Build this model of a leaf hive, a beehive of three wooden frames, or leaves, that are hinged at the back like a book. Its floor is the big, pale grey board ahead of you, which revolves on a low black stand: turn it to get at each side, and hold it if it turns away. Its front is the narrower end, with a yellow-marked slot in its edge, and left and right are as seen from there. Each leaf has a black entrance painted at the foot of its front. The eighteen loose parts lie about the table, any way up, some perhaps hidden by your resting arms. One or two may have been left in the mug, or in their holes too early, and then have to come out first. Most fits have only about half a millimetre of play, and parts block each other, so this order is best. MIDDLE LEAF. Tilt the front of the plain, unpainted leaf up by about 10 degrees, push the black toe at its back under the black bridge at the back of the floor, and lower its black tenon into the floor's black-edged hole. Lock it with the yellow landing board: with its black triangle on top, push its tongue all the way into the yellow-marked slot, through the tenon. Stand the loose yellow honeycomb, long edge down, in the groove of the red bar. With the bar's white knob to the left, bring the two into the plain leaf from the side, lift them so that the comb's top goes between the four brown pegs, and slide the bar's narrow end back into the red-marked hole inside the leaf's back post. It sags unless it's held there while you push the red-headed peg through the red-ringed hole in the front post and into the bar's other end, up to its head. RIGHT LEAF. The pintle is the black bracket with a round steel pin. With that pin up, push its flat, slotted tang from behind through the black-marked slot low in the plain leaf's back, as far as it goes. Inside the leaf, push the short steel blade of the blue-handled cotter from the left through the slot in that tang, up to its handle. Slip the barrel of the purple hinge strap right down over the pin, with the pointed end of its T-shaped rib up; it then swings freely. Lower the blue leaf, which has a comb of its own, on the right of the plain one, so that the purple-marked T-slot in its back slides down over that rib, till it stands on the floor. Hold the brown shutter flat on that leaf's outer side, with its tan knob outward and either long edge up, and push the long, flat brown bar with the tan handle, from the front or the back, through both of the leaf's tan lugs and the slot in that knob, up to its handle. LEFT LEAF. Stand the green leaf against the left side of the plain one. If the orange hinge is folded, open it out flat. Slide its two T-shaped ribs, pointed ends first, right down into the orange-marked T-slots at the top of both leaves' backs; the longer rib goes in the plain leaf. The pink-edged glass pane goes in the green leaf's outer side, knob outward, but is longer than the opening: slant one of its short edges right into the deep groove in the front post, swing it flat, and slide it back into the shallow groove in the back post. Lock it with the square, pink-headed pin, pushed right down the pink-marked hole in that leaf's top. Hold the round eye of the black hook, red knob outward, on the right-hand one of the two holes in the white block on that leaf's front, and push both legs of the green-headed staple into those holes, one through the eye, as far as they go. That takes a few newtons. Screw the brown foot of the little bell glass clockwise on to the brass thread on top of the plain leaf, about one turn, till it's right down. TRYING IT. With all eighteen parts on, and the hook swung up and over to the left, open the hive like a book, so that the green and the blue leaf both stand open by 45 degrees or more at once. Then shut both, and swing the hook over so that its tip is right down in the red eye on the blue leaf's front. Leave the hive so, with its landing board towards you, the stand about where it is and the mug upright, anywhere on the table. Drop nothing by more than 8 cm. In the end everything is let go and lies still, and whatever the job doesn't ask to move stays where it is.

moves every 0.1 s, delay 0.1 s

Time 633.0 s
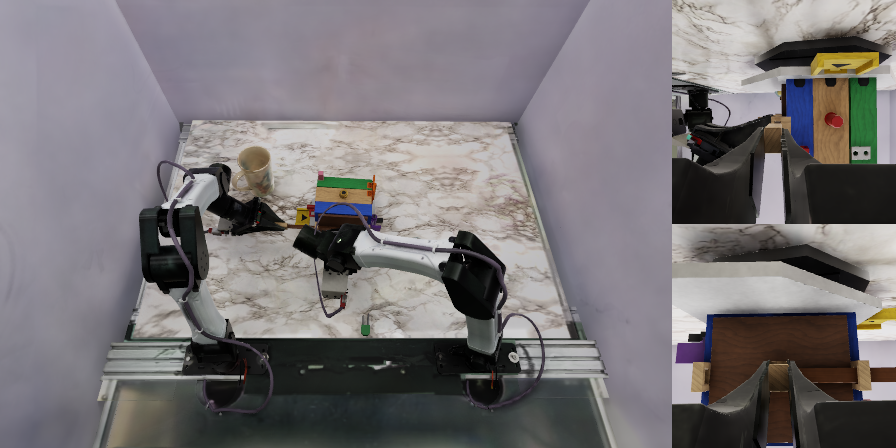C560 R506718363505586551400502506014 L467716369565576497505499600011

R496500500 L529498499498500494500
R496500500 L526498499498499495500
R496500500 L528498499499500494500
R496500501 L529498499499500494500
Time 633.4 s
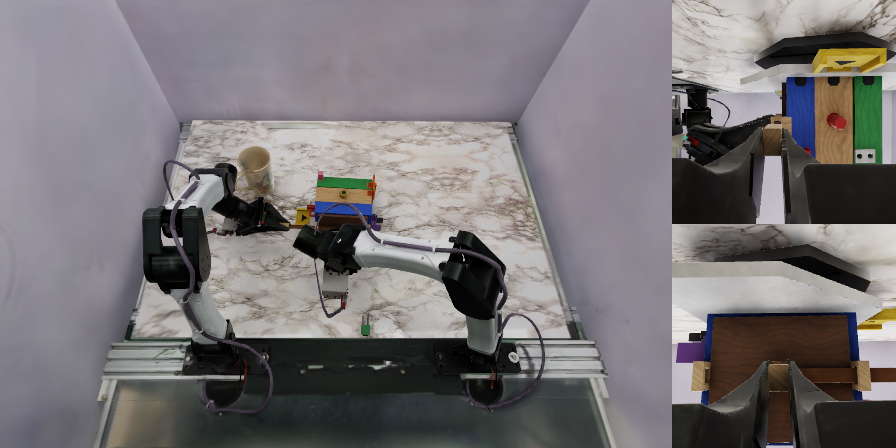C560 R506718363505586551400502506014 L469716369565576497505500600012

R496500500 L530498499498500494500
R496500500 L528498499498500494500
R496500500 L522498499498499494500
R496500500 L520498499499499495500
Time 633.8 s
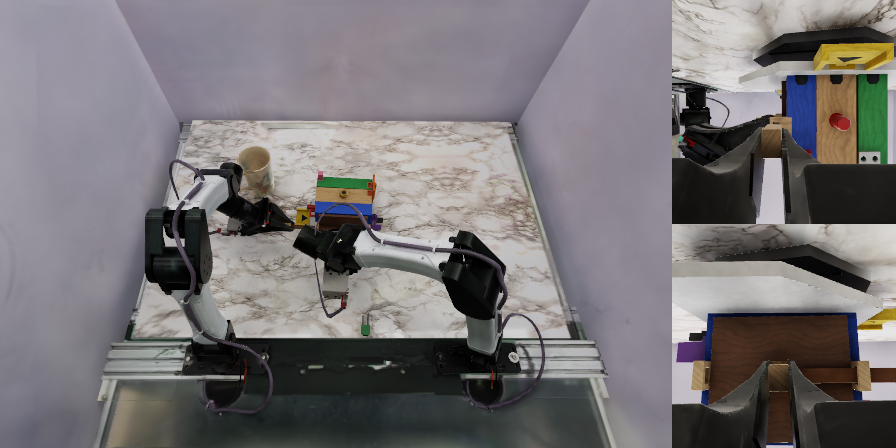C560 R506718363505586551400503506014 L472716369565576497505500600012

R496500500 L520498500499500495500
R496500500 L519498500499500494500
R496500500 L519498500499500494500
R496500500 L518498500499500494500
